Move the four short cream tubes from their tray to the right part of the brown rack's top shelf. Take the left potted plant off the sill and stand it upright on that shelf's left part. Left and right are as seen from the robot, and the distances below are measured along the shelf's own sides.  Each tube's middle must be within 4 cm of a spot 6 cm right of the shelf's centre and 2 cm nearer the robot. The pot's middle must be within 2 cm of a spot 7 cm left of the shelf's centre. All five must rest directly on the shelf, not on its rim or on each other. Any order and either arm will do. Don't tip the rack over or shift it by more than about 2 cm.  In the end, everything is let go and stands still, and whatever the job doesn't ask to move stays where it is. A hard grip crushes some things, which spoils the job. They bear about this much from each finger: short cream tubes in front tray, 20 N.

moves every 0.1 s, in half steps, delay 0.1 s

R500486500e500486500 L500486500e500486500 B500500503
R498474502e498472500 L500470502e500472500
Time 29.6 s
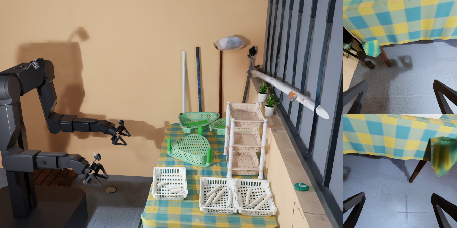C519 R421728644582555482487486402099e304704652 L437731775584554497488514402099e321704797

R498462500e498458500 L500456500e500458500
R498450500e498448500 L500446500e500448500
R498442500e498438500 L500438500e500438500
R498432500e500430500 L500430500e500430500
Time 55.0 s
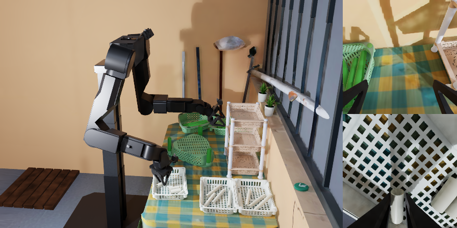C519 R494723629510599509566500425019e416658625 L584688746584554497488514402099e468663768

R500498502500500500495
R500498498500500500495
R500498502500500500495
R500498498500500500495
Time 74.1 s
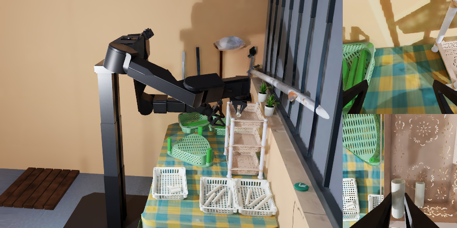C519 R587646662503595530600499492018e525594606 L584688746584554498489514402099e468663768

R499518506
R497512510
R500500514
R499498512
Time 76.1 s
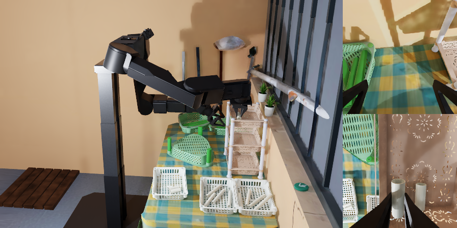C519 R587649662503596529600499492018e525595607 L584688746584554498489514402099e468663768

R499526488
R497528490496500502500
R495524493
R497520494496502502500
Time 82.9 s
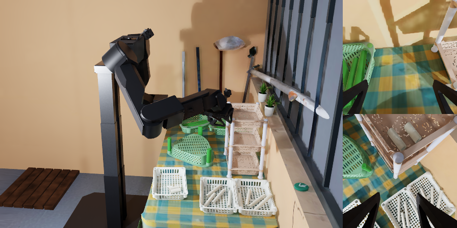C519 R567649639545580540575491434054e479622578 L584688746584554498488514402099e468663768

R479572525512512497500e443624572
R469586508510518501500e423622578
R451600494509522507500e408614586
R436610476505530511500e393604594
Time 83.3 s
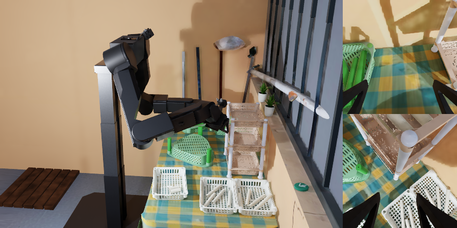C519 R562663638550579535567490426054e468641590 L584688746584554498488514402099e468663768

R415622462504532516500e379590598
R394628457501534522500e374574601
R377630451500536528500e374554601
R363622455498532529500e377538596
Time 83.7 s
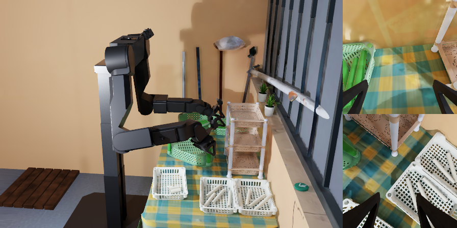C519 R544688626546586521549495413054e445656607 L584688746584554498488514402099e468663768

R354612458496530531500e385522591
R353598468498526531500e397510582
R370576478499522526500e416502569
R398556487499518522500e438498554
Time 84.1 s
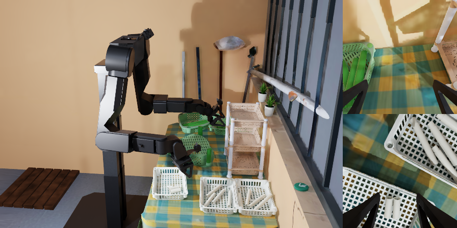C519 R516707616531595509533498406054e427660621 L584688746584554498488514402099e468663768

R435534498500510514500e462496535
R471514512503502506500e482498520
R487506512
R492506513
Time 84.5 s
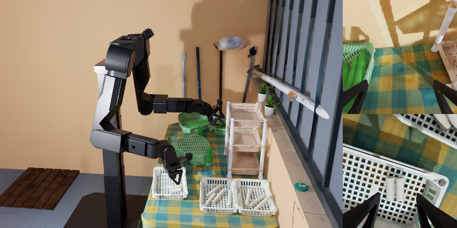C519 R509711614526596506529498404054e421660626 L584688746584554498488514402099e468663768

R492506513
R492506513
R490506513
R491506511
R493504507
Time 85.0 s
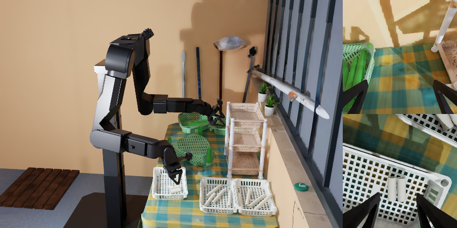C519 R509711615525597507529499404054e421660626 L584688746584554498488514402099e468663768

hold
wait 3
R498516498500498500500
R499532496500494500500
R496540497500494502500
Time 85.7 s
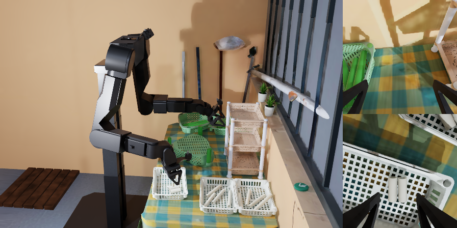C519 R509714615526596507530499405054e421660627 L584688746584554498488514402099e468663768

R496538497
R499526496
R501522494
R503516496
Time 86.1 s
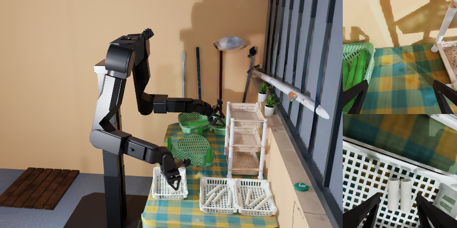C519 R507720616526596508531500405054e421660626 L584688746584554498488514402099e468663768

R501514494
R503510494
R505508493
R505502495
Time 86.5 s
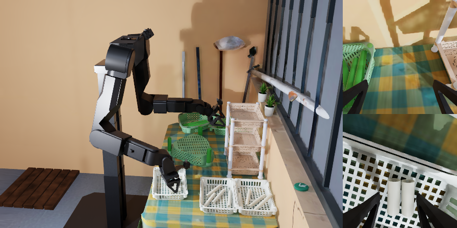C519 R507723616525597508531500405054e421660626 L584688746584554498488514402099e468663768

R506498497
R508496497500496500495
R508496497500496500495
R507496495498498500495
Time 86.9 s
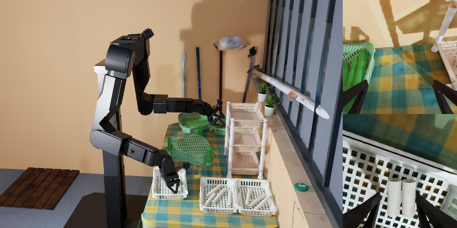C519 R506724616524597509531501405050e421660626 L584688746584554498488514402099e468663768

R509496495498498500495
R510494497500498498495
R509494495500498498495
R503496496498498500495
